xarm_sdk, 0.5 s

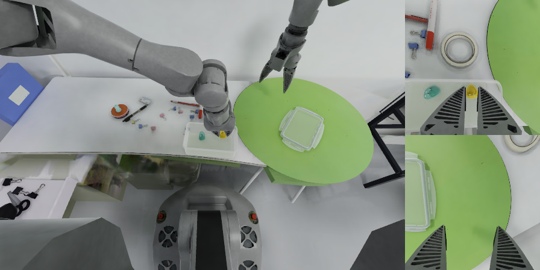R 635 -291 110, 9 -6 -99, 60 80 0, 106. L 413 -57 48, 23 -19 -95, -9 -98 18, 26. Base. Head 0 57. Camera 45 25 607, 54 0 -84, 0 -100 0
right.set_servo_cartesian([635.0, -290.7, 109.6, -180.0, 6.1, 143.5])
right.set_gripper_position(753)
left.set_servo_cartesian([413.1, -56.8, 47.8, 169.5, -14.1, -2.7])
left.set_gripper_position(184)
base.move(0.0, 0.0, 0.0)
head.move(0.0, 57.5)

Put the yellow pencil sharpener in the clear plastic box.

right.set_servo_cartesian([635.0, -290.6, 109.5, -180.0, 6.0, 143.4])
right.set_gripper_position(762)
left.set_servo_cartesian([411.7, -58.1, 28.9, 169.5, -13.9, -2.9])
left.set_gripper_position(103)
